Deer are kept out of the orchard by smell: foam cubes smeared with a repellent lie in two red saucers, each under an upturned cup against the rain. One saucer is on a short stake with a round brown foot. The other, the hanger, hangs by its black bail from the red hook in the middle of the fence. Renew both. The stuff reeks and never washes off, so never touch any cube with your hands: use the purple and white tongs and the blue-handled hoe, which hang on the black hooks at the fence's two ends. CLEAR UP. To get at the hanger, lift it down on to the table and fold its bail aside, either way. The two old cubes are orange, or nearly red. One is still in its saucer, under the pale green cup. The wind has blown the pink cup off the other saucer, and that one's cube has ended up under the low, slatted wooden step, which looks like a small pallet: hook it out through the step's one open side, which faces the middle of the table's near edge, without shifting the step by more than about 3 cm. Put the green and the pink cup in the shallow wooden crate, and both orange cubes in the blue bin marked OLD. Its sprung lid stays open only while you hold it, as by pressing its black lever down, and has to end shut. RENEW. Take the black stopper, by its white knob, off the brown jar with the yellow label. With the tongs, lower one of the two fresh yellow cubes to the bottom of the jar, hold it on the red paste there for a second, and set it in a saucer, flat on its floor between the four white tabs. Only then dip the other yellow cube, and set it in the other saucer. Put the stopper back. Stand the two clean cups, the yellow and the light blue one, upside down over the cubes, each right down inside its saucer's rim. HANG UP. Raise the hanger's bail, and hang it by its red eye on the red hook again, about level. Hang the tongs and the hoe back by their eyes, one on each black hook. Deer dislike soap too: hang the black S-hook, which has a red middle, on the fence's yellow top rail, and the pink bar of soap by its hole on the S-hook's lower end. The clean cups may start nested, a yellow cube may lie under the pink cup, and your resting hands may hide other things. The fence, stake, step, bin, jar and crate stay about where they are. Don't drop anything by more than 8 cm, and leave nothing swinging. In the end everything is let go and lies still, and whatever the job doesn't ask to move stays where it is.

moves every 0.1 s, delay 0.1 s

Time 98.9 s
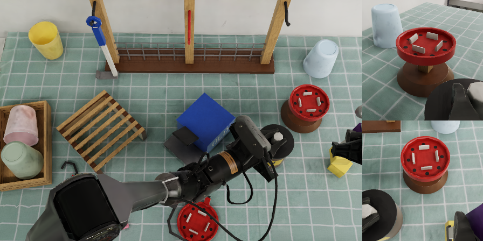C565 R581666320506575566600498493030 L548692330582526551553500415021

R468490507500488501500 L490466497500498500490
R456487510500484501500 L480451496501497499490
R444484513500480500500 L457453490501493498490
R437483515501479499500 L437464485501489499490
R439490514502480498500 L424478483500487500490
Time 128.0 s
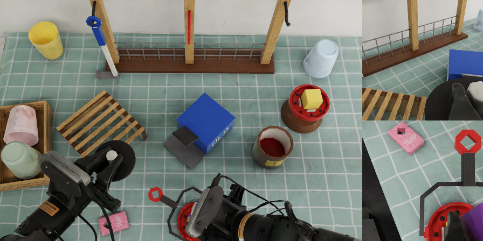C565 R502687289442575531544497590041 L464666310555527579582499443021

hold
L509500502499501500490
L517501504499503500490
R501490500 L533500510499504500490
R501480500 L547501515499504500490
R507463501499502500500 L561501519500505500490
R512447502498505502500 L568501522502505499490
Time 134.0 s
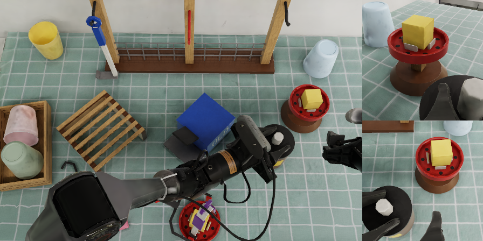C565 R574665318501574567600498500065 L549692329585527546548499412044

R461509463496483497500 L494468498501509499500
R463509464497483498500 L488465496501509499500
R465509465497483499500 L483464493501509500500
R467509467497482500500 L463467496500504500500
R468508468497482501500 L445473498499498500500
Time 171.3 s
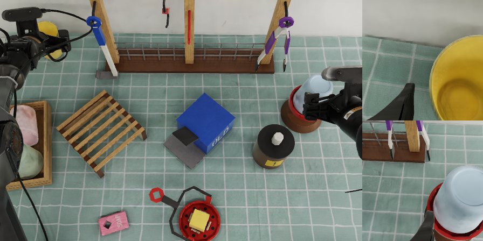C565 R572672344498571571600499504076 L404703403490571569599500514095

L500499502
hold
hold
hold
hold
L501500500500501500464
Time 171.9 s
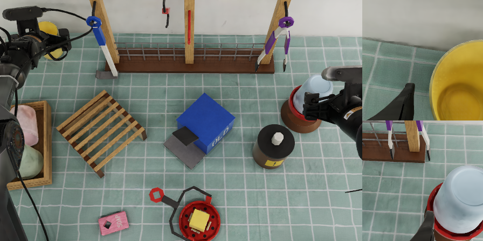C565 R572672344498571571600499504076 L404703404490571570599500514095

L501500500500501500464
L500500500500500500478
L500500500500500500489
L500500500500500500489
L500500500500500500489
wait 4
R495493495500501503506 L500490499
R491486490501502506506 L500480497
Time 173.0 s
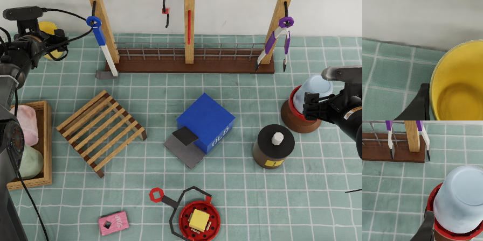C565 R572671344498571571600499503077 L405703404490571570599500514072

R482472478502505512500 L500463492
R475460470504507517500 L500448488
R469450463504509522500 L512439477501498495490
R468443460505509524500 L523437467501497490490
R467440458505508527500 L537445455499495483490
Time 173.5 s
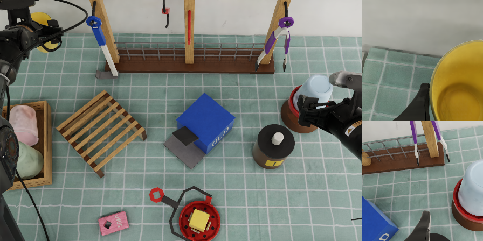C565 R563659333491567574598519495081 L406688400491571570599498514072

R467439457505506528500 L547453448498494478490
R467439457503503530500 L553460444498494475490
R467440457502501531500 L555463444498494474490
R468440458500498532500 L555462444498495474490
R469441459499496533500 L555462444498495473490
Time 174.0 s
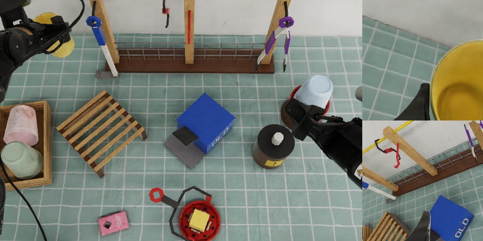C565 R548635315470554579581558492081 L424667380506572569593471522072

R470442461498493532500 L556462444498496472490
R470443462497490532500 L557462445498497472490
R470444465495488531500 L557461447498498471490
R469445466493486531500 L557461448498499470490
R466455475493488526500 L557460448497500468490
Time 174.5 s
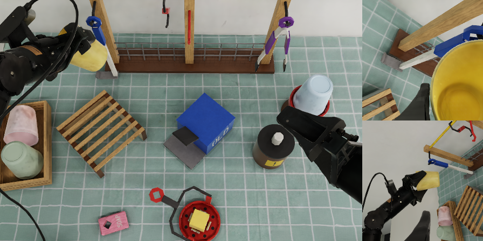C565 R534612300440535572548588497081 L446650359529565570575439526072

R463462483494489522500 L557460448497501467490
R467477498497493514500 L557460447495502467490
R471491511500497506500 L557459447494504466490
R480497510 L556459447492506466490
R487498506 L556459447491507465490
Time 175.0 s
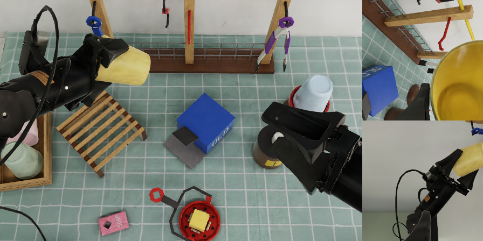C565 R523602295426523563526596495081 L470632338557549566541413529072

R492498504 L555459448489509465490
R494499503 L553458450488509465490
R494499502 L548460453487510467490
R494499503 L544461456486510469490
R494499502 L533470465488509476490
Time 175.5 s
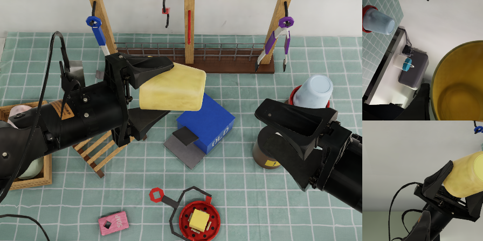C565 R522602296425523562525597495081 L492615318582526551504409541072

R496499501 L524476474490507482490
R499498500 L512484485494504489490
R500498500 L505490492497501494490
R501498500 L501494496499500497490
L500495498
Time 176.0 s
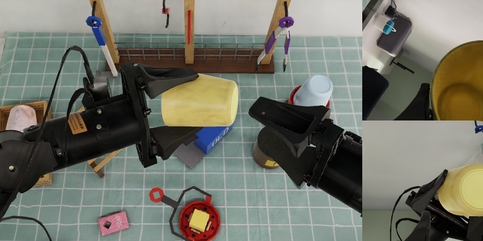C565 R521602297425523562526597496081 L501609309589516543491415551072

L499496498
L499496498
L499497498
L499497499
L499498499
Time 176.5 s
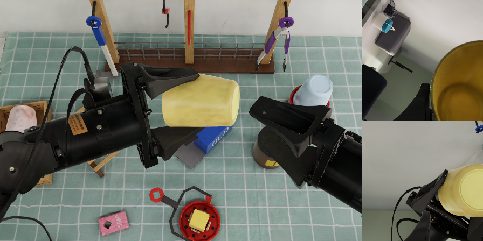C565 R521602297425522562526597496081 L501608309589515543490415552072

L499498499
hold
hold
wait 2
R497501503499500501500
R494503505497500502500
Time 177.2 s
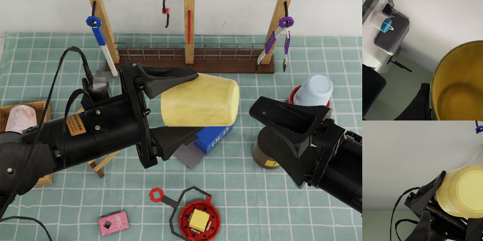C565 R521602297425522562526597497081 L500608309589515543489415551072

R490505510496499503500
R487508512494499504500
R480510516495498503500
R474513519495498502500
R476513519497499501500
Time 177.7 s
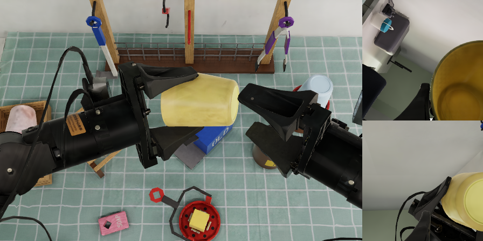C565 R516602301423521561521597493081 L500608309589515543489415551072

R480512516
R488509510
R494508505
R498505501
R499505500
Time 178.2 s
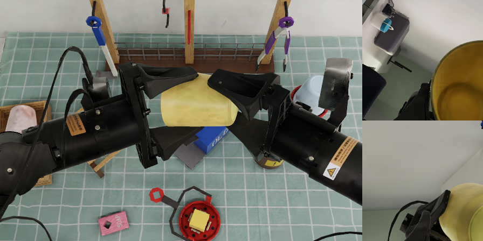C565 R510605307423522560521597491081 L500608309589515543489415551072

R499506500
R499506500
R499504500
R500502500
hold
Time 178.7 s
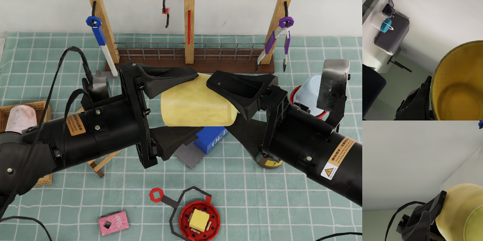C565 R509607307423523560522597491081 L500608309589515543489415551072

hold
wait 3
R500500500500500500466
R500500500500500500466
R500500500500500500479
R500500500500500500488
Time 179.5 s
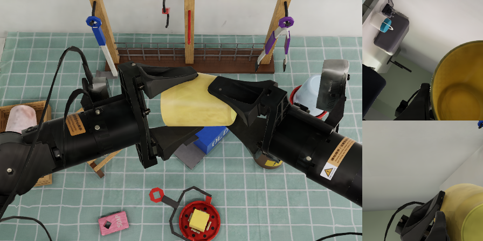C565 R509607307423523560522597490060 L500608309589514543489415551072

R500500500500500500488
R500500500500500500488
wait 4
L500501500500500500525
L500501500500500500525
L500501500500500500517
hold
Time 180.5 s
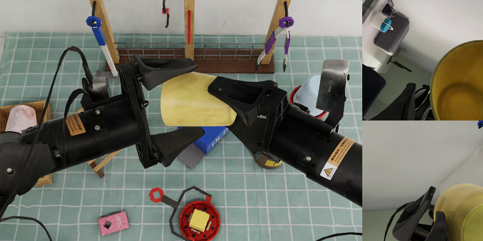C565 R509607307423523560522597490060 L500608309589514543489415551094

hold
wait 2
L491500495
L481499490
R508498498 L469497483
R515496497 L462497478
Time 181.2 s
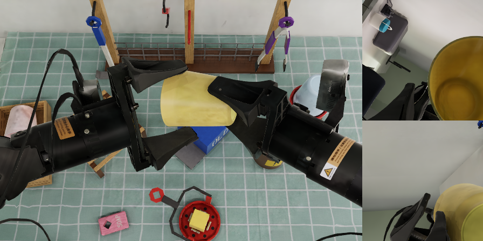C565 R510607307423523560522597490060 L496607307589514544488414550095

R521504493501499494490 L462503482504500508500
R524512487502497489490 L465510488509500514500
R516534483504492480490 L470520499514498523500
R507551481505489472490 L473524506517498528500
R499562481505486467490 L475527511518498531500
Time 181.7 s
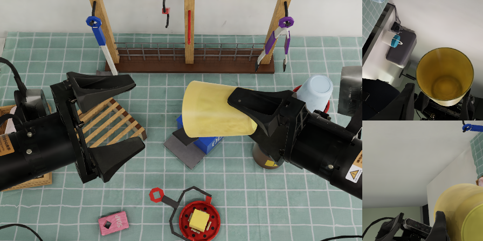C565 R516612304425532557534594492060 L480609304585522548501408540095

R496565482506485466490 L475528515519498533500
R496564484507485466490 L474529516519500534500
R494565486507484466490 L474529517518501535500
R494565488508483466490 L473530518516502535500
R494565488508483465490 L472532520515502536500
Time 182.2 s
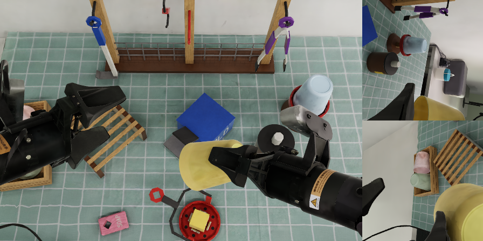C565 R514636297434560545570571509060 L470620309570542558542410514095

R493566488507482465490 L472534521513504536500
R494565488507482466490 L471537522511504537500
R494566489508482466490 L471538522510505537500
R494563489508481467490 L471540523509506537500
R493566490508481469490 L471538524508507537500
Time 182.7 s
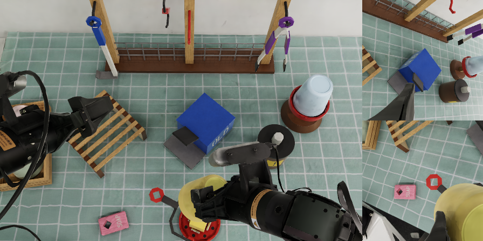C565 R509662292457583536589532534060 L458631316549558565580440494095

R492569491508481470490 L470537524508508537500
R493564494507486479490 L471535523507508536500
R493556498506490488490 L472534522506509534500
R496543501504495495490 L478527518504508528500
R497534502502498498490 L483521515503506522500
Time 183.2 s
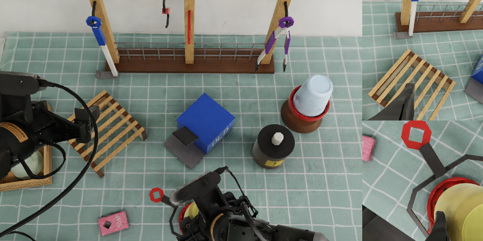C565 R506688289478591534585501553060 L447645324525569568597485479095

R499520502 L489513511501503513500
R499509501 L495507508501501506500
R500503502 L499505506
R501501502 L500505505
R502501502 L500505504
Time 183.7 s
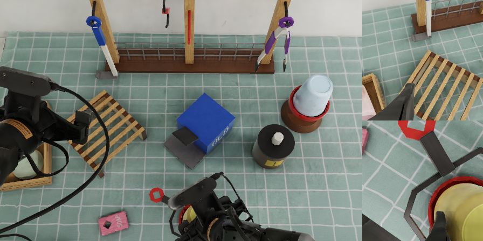C565 R505695289477591535584501554060 L444648326519570569597499475095

R502501502 L500505504
R502501501 L500504503
R502501501 L500502502
hold
hold
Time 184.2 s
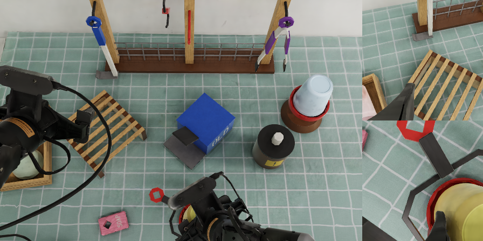C565 R506695289478591535584500554060 L444649327518571569597500475095

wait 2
R500502500499502500490
R500504500497505501490
R500508500497505501490
R499510500498503501490
R499508500
R498504500
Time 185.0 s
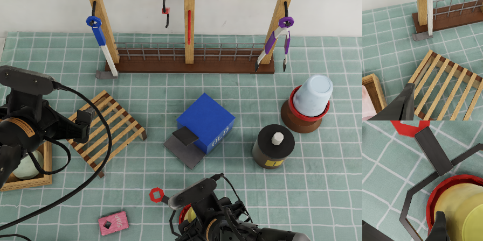C565 R506697289479592534586500551060 L444649327518571568597500475095

hold
hold
hold
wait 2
R499501501499501501517 L503507493497499499487
R499501500499501500517 L506514486493497497487
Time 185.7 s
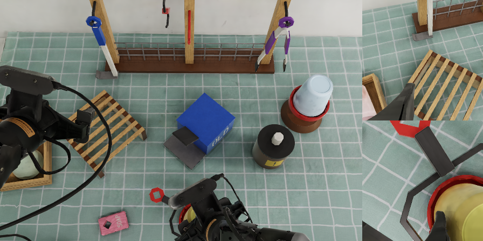C565 R506698289479592534586501551062 L444649327518571568597500475093

R501493497500500500512 L511529471486494494493
R504485494 L514541458480490492500
R508472490 L516551446475487491500
R510459486 L516554441473484491500
R509459486 L516556439473482493500
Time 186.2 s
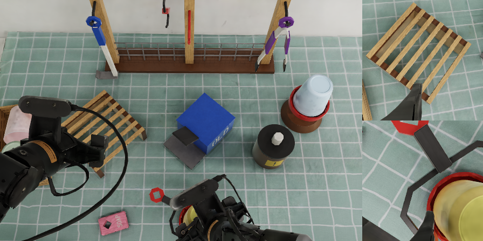C565 R507695288479592534586501550076 L451664314519583552598486486083

R508464487 L516556439473481495500
R506476492 L514556440474480499500
R503484495 L513556440475480502500
R501490497 L507554448479481510500
R500491497 L502552456482482517500
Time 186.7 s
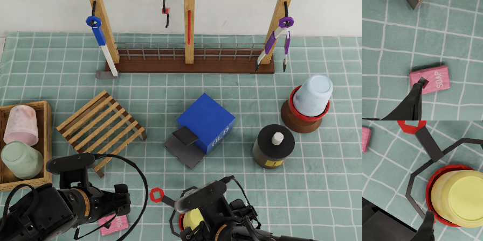C565 R509686285480592535587500549076 L458686290513596524597483516083

R500491497 L496542475493487516500
R500493497 L492533492503492513500
R500496499 L492519501505496507500
R500498499 L495509503504498503500
L496503501
